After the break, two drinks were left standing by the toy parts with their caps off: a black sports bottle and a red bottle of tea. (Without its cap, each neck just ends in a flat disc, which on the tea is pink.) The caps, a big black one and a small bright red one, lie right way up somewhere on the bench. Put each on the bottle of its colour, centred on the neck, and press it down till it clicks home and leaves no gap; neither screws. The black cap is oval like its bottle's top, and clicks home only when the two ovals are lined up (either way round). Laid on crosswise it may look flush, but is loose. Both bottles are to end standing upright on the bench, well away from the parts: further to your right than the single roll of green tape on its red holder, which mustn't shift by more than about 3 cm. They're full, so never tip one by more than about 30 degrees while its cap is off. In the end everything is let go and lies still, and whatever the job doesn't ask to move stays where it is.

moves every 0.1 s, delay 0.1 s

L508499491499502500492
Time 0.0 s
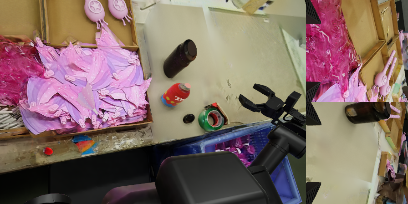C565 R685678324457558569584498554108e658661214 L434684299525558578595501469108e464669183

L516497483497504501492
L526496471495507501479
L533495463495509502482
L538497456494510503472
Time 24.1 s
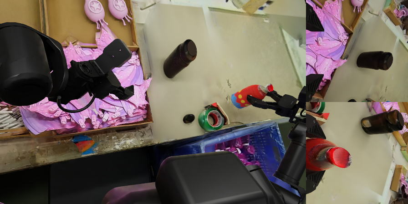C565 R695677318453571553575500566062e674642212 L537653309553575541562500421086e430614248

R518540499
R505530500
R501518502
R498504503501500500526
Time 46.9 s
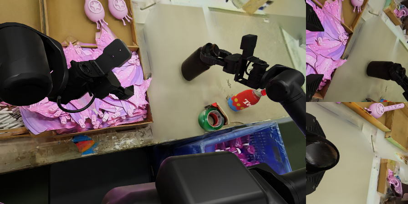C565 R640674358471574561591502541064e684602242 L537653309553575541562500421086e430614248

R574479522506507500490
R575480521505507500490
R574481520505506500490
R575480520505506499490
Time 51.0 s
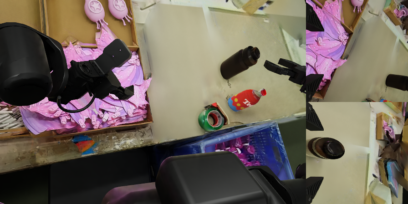C565 R705654351482571568597500526093e686612229 L537653309553575541562500421086e430614248

hold
hold
hold
hold
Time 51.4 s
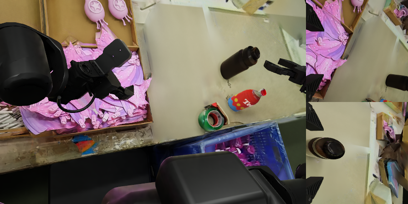C565 R705654351482571568597500526093e686612229 L537653309553575541562500421086e430614248

done
